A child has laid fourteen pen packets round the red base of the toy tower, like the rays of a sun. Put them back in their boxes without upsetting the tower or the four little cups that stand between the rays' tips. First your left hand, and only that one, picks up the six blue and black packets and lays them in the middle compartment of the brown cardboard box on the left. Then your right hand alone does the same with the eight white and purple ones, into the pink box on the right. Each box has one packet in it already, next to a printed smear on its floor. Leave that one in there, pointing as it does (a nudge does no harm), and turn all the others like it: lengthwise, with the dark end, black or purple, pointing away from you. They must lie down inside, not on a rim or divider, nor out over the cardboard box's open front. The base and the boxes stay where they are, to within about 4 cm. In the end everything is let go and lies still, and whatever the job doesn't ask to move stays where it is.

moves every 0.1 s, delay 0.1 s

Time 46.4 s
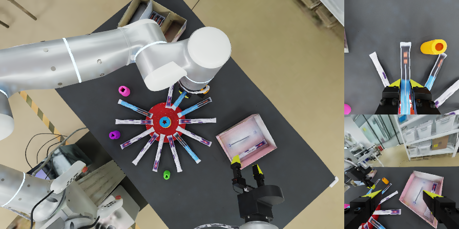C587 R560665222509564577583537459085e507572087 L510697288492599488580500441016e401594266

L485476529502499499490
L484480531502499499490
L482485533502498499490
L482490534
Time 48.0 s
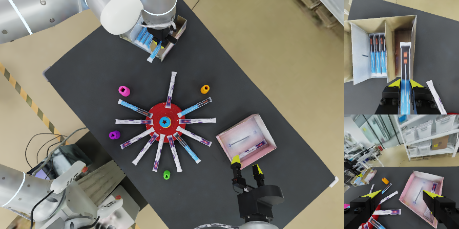C587 R560665222509564577583537459085e507572087 L486690336498600496584500446016e382587282

L480502535502498500490
L480503536502498500490
L487500524
L488500521501498499490
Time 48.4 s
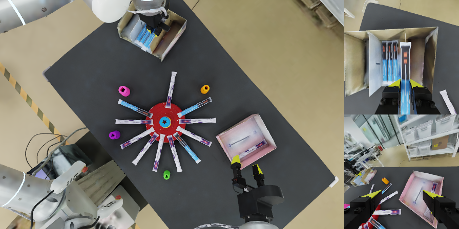C587 R560665222509564577583537459085e507572087 L479691347499600498585500448016e380588285

L490501520
L490501517
L491502515501499500490
L493502514
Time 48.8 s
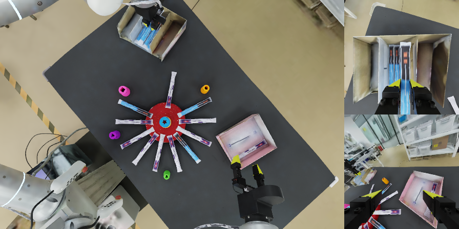C587 R560665222509564577583537459085e507572087 L477691352500600499586500448016e378589287

L493502513
L492503512
L494502510
L495502509
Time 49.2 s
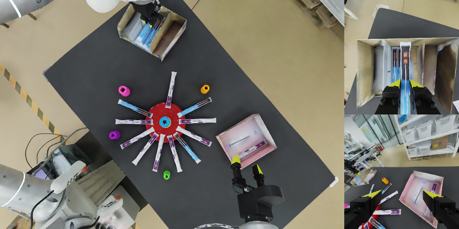C587 R560665222509564577583537459085e507572087 L475693356500600499586500448016e377590288

L496501508
L496501507
L496501506
L496502507
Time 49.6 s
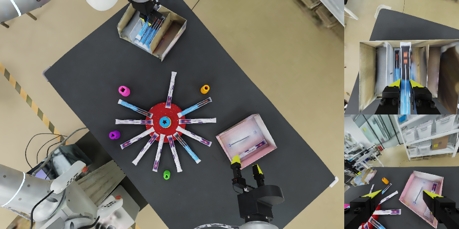C587 R560665222509564577583537459085e507572087 L474693358500600499586500448016e377590289

L496502506
L497501504
L498500502
L499499502
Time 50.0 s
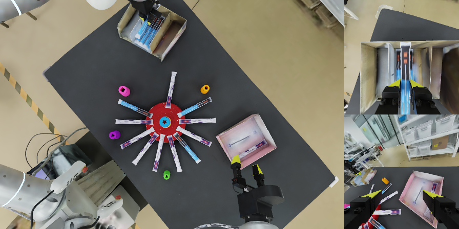C587 R560665222509564577583537459085e507572087 L473694359500600500586500449016e377591290

L499499502
L499500502
hold
hold
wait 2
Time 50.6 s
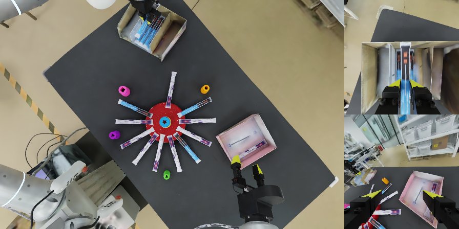C587 R560665222509564577583537459085e507572087 L473694359500600500586500449016e377591290

hold
L499505500
L498511500
L498523499
L498534497
L498537495
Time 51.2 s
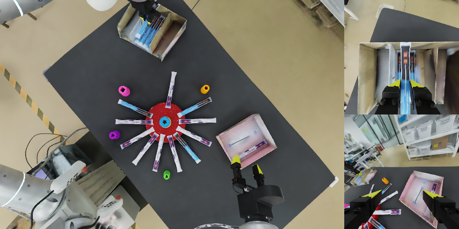C587 R560665222509564577583537459085e507572087 L473699361501600501586500449017e378593291

L498536495
L499527495
L500518496
L501508497500501500514
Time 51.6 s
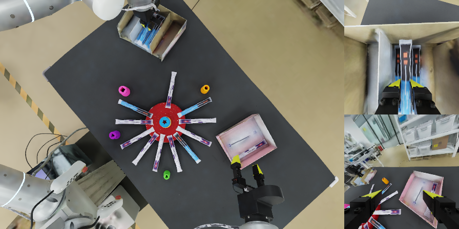C587 R560665222509564577583537459085e507572087 L472710360500600500586500449016e379597293

L501504498500501499507
L501500498500500500505
L500498497
L501485499
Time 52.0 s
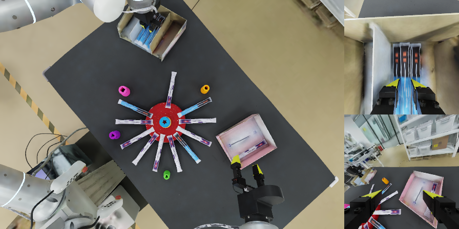C587 R560665222509564577583537459085e507572087 L472711359500600500586500448024e379597293

L502475500
L503461502
L502454503
L502462503
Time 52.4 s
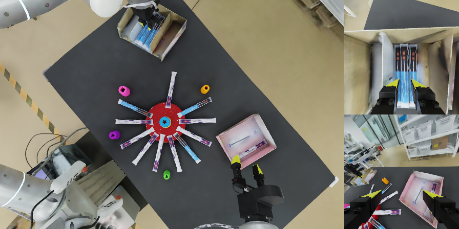C587 R560665222509564577583537459085e507572087 L472700358499600499586501448024e377593291

L502473503
L498480490501504499500
L496480478501507499500
L495482466501512499500
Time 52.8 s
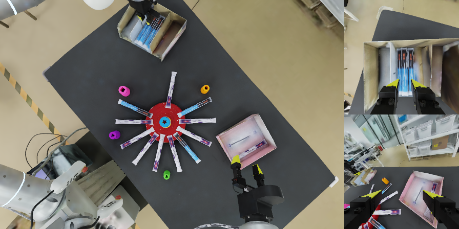C587 R560665222509564577583537459085e507572087 L471691356500600501583501445024e374587288

L495488461501516499500
L494495457500517499507
L493498457500516499507
L492499457500516499509
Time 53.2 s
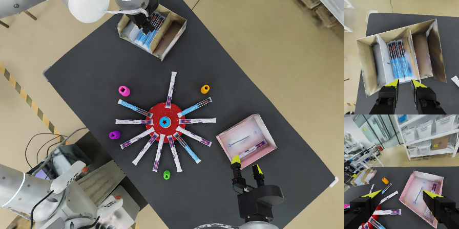C587 R560665222509564577583537459085e507572087 L469688343502600503568501427029e367578285

L493499457499517499505
L493499457499517498500
L494499458500517498500
L493500457500517498500
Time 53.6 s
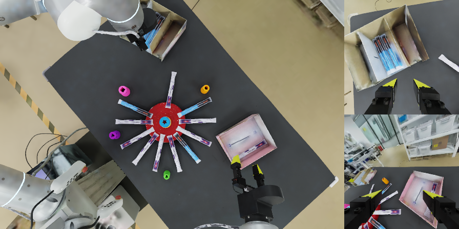C587 R560665222509564577583537459085e507572087 L467687329504600503549501413034e360573283

L494499456500517498500
L493499456500516499500
L493499457499517499500
L494500457499517498500
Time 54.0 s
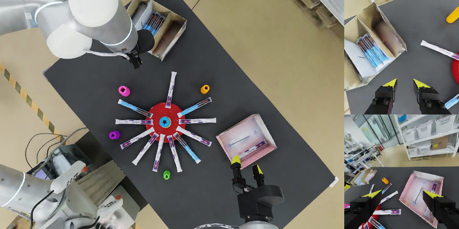C587 R560665222509564577583537459085e507572087 L464688314507600503527501404034e354569281

L493500458500516498500
L492502458500517498500
L493503457499517498500
L493508459499517498500
